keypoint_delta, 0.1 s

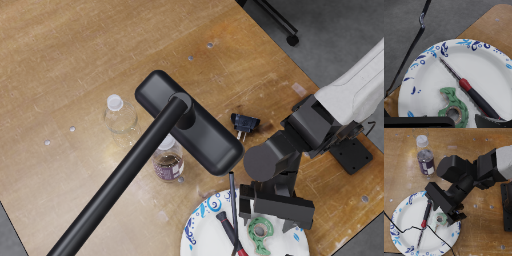R 145 779 133, -13 65 -74, -98 0 18, 74. Camera 821, 0 92 40, 100 0 0

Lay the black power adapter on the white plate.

R498460523502519519502520520
